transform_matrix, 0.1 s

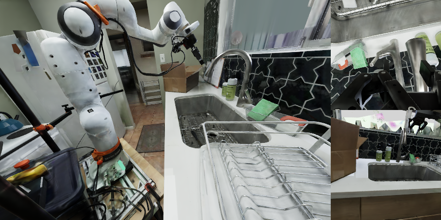R 627 -191 579, 31 -40 -86, 85 52 6, 50. Camera -50 -553 627, 59 68 -43, 70 -70 -13
matrix: -0.425 0.850 0.311 0.627 0.752 0.523 -0.401 -0.191 -0.504 0.064 -0.862 0.579; gripper: 0.050

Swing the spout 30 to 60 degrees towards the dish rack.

matrix: -0.486 0.802 0.348 0.683 0.659 0.598 -0.457 -0.202 -0.574 0.008 -0.819 0.584
